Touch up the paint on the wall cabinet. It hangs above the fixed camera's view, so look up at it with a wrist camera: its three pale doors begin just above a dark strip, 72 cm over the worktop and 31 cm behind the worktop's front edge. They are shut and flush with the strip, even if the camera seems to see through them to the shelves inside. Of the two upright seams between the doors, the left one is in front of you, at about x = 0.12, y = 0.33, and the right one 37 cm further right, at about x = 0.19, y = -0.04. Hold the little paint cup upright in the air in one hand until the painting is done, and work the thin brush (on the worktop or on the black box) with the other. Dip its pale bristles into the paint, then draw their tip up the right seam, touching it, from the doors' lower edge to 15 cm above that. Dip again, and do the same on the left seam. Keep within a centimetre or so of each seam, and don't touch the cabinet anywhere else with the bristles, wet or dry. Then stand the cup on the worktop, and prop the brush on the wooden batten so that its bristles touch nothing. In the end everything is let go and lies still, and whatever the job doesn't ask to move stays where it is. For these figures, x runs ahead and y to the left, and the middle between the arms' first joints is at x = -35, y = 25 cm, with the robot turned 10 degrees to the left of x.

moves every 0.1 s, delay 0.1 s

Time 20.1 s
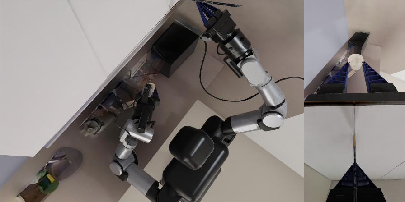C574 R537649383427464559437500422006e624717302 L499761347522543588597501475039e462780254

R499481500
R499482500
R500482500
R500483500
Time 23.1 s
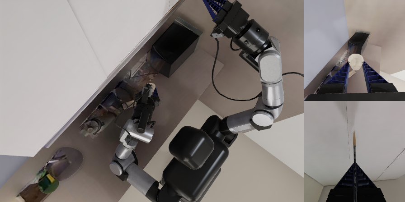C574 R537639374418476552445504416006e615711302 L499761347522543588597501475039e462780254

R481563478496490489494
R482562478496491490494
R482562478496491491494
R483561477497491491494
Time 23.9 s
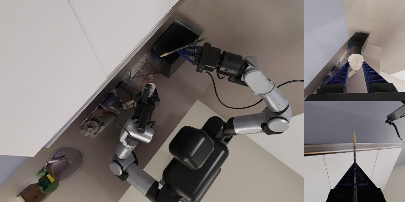C574 R522689355405507529471506404006e633724299 L499761347522543588597501475039e462780254

R483561475494488489494
R483561476494487488494
R485551483496490492494
R486542490497493495494
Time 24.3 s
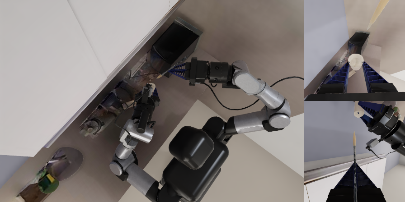C574 R516711346403522513487502401006e635727303 L499761347522543588597501475039e462780254

R488533496499497498494
R490526499
R491524500
R491524501
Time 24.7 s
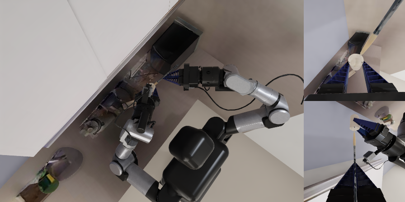C574 R510726344404526508492500400006e636729308 L499761347522543588597501475039e462780254

R491523501
R491521500
R495512500
R499504500
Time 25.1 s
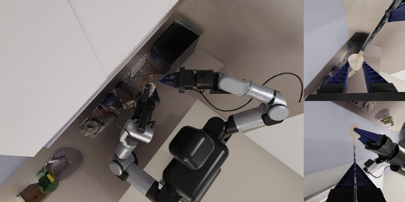C574 R507735344404526507492500400006e636731311 L499761347522543588597501475039e462780254

hold
hold
hold
R504490500
R508480500
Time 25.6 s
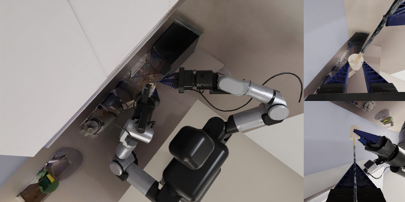C574 R507735344404526507493500400006e636731311 L499761347522543588597501475039e462780254

R510471501
R511470501
R507464502502504501494
R503458503504508501494
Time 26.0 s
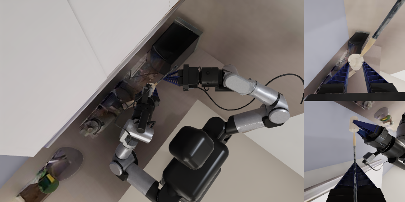C574 R511724344404526508492500400006e636728307 L499761347522543588597501475039e462780254

R489450499509513506494
R477444497513516511494
R470449484511509514494
R469452476508502516494
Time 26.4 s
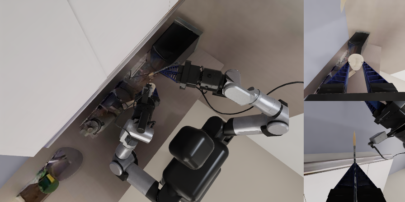C574 R505703343405512528474510404006e630721296 L499761347522543588597501475039e462780254

R473455468505496520494
R476456462503492522494
R480465463500488523494
R484470467499487524494
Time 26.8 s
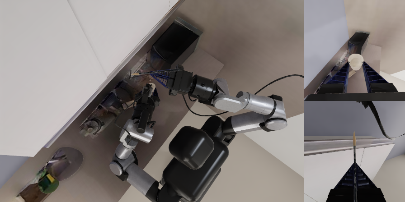C574 R495683331404481522476509403006e625719304 L499761347522543588597501475039e462780254

R486481476497487521494
R487486482497487518494
R487489491497491512494
R487491496498495507494
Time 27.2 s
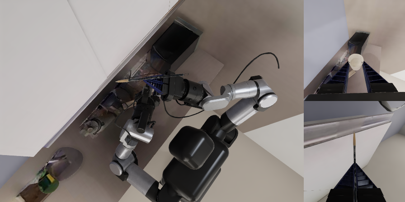C574 R490675322411454507492502400006e617721325 L499761347522543588597501475039e462780254

R493493498499498503494
R497498500
R500498500
R500498500
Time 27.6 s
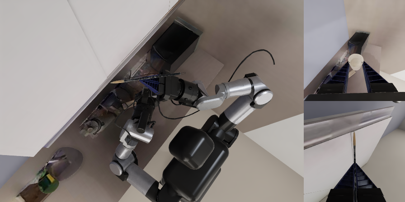C574 R487673321413451505494500400006e612719328 L499761347522543588597501475039e462780254

hold
hold
hold
hold
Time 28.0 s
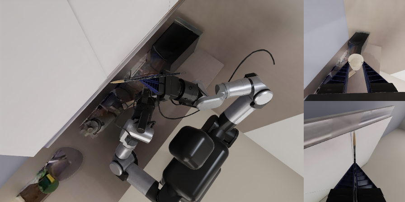C574 R487673321413451505495500400006e612719328 L499761347522543588597501475039e462780254

hold
R498497506
R496494511
R495494512
R495495509
R496496505
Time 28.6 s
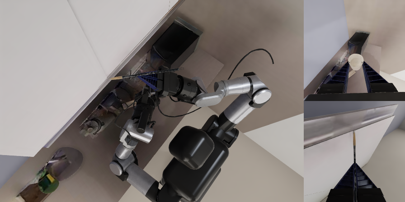C574 R485671324413451505495500400006e611719329 L499761347522543588597501475039e462780254

R497496504
R497494502
R497492501
R497489500
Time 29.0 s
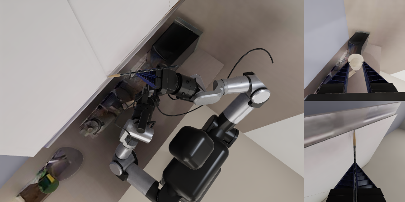C574 R484669325413451505495500400006e609719328 L499761347522543588597501475039e462780254

R498488501
R499486501
R499484501
R499482501
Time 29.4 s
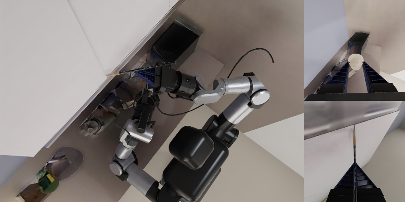C574 R483664325413451504495500400006e608717327 L499761347522543588597501475039e462780254

R499481501
R500481501
R500481501
R500482501
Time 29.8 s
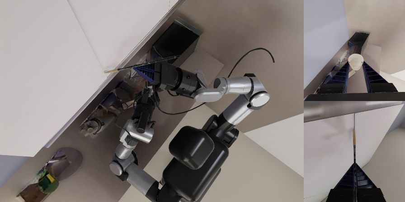C574 R483656325413451505495500400006e606715324 L499761347522543588597501475039e462780254

R500482501
R500482501
R499481501
R499481501
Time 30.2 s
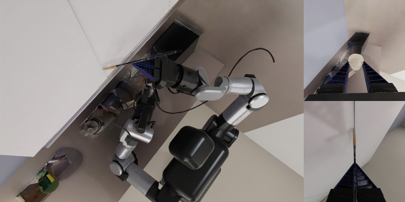C574 R483649325413451505495500400006e604713322 L499761347522543588597501475039e462780254

R500481501
R500482501
R500482501
R499483501
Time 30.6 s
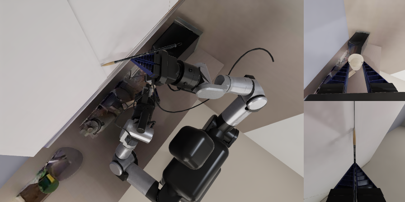C574 R482642325413451505495500400006e601711320 L499761347522543588597501475039e462780254

R500483500
R500484501
R500484501
R499485501
